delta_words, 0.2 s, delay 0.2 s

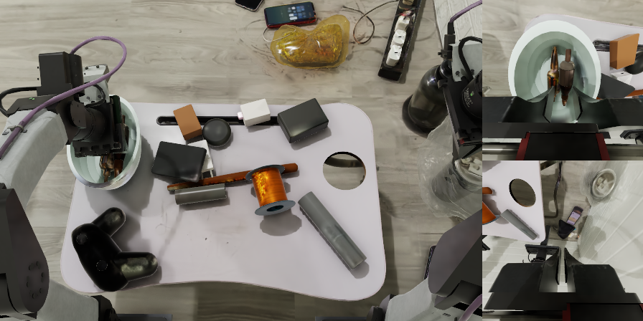R 300 640 274, 0 100 7, 99 0 10, 6. L -281 778 350, 6 92 38, 99 -9 6, 39. Camera 833, -4 92 38, 100 5 0

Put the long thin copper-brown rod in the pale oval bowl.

R right 0 tipaway 0 L right 2 up 59 near 6 tipnear 2 cw 5 tipleft 1 open 1
